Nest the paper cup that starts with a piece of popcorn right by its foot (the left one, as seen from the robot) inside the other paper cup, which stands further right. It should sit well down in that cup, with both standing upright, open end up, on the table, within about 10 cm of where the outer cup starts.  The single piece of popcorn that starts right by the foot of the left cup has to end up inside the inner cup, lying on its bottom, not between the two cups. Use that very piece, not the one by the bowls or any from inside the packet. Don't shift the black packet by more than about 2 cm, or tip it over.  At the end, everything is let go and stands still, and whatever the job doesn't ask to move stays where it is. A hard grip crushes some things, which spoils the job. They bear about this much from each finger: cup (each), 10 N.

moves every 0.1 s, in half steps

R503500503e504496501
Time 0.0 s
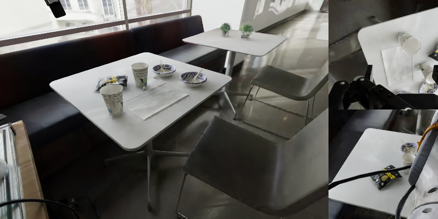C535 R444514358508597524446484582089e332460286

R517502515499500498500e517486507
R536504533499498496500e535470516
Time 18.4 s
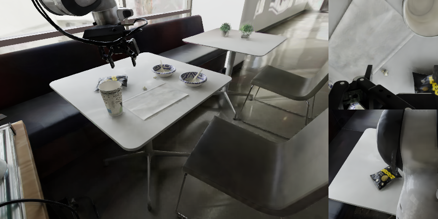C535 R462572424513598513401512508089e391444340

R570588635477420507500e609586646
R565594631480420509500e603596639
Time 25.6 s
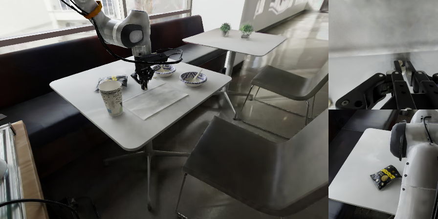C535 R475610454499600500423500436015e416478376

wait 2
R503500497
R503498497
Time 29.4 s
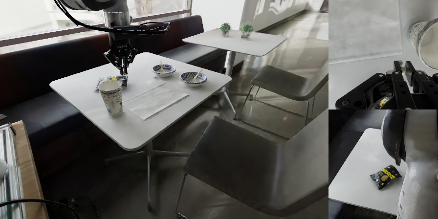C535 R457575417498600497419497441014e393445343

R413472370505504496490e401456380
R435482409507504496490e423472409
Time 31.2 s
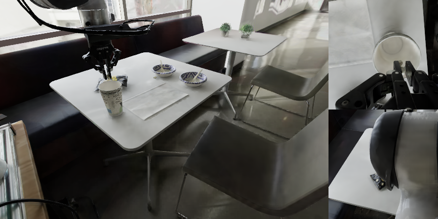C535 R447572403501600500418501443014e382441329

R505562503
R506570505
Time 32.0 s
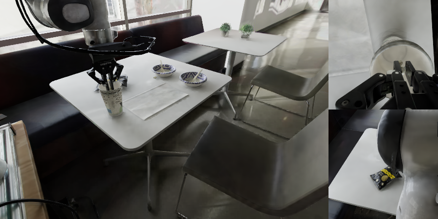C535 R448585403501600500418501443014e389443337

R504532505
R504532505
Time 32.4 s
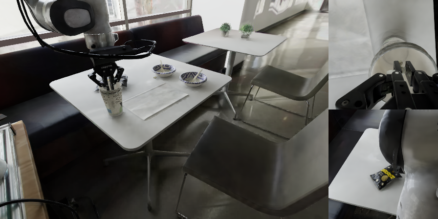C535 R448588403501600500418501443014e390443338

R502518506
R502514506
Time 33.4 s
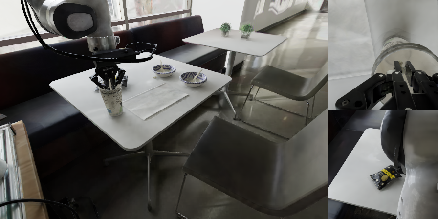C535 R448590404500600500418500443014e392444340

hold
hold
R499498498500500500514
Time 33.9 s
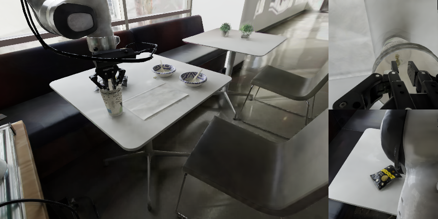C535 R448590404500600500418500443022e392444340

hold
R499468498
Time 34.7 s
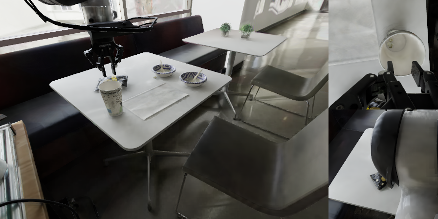C535 R449567405500600501418500442038e382441329

R493440485497502499540
R493478485498502501540
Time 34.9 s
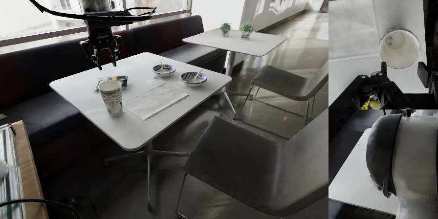C535 R449562405500600502418501442056e379440326

R494496487496502501537
R496502489496502501529
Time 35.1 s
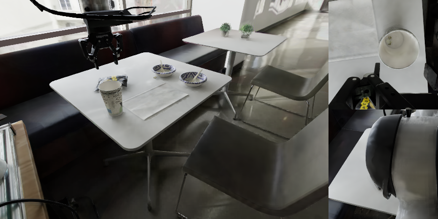C535 R449562405500600501418501442073e379440325

R496500489496502501520
R497500490497502499512
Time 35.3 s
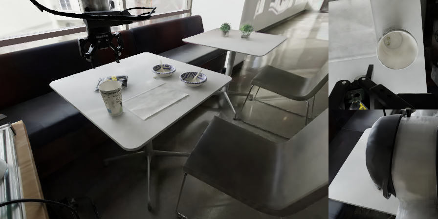C535 R448562404499600501418500442087e379440325

R500500494
R500498494
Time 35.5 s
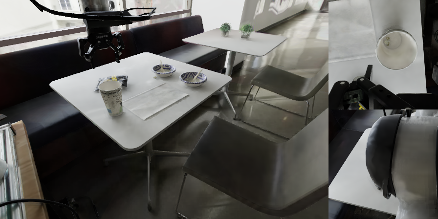C535 R448563404499600501418500442089e379440325

R501498496
R501498496
R501498496
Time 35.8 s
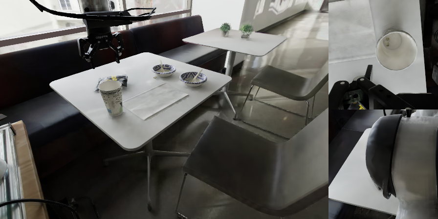C535 R448563404499600500418500443089e379440325

R499498498
R499496498
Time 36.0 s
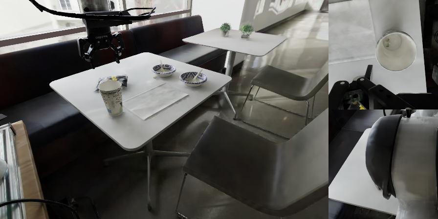C535 R448563403500600500418500443089e378440325

hold
hold
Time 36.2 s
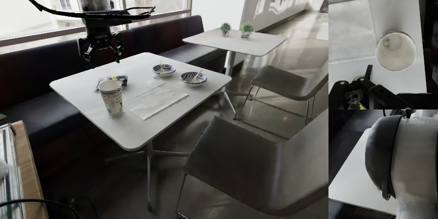C535 R448562403500600500418500443089e378440325

hold
hold
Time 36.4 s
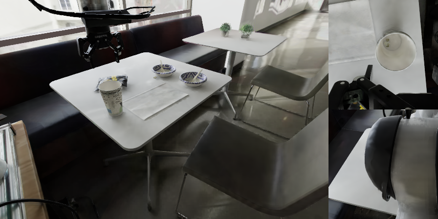C535 R448562403500600500418500443089e378440325

hold
hold
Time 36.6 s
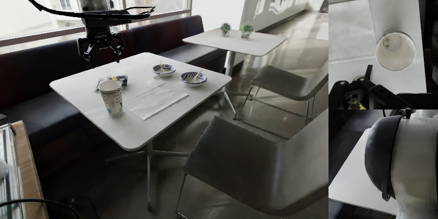C535 R448562403500600500418500443089e378440325

hold
hold
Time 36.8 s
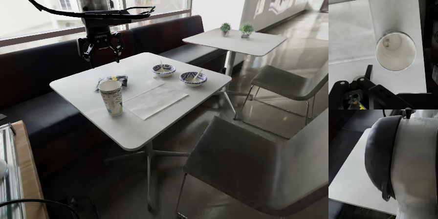C535 R448562403500600500418500443089e378440325

hold
hold
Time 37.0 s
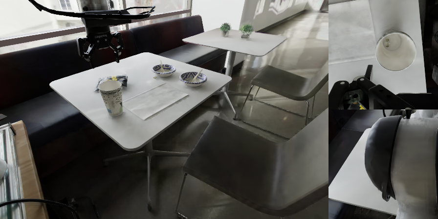C535 R448562403500600500418500443089e378440325

hold
hold
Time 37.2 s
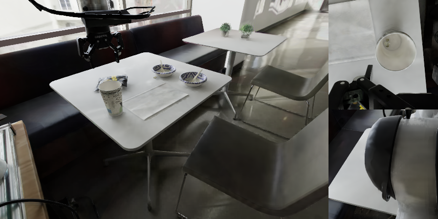C535 R448562403500600500418500443089e378440325

hold
hold
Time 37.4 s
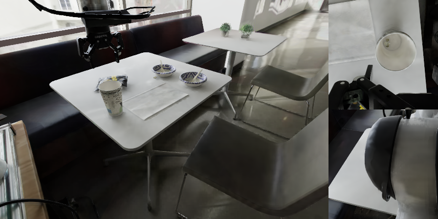C535 R448562403500600500418500443089e378440325

done
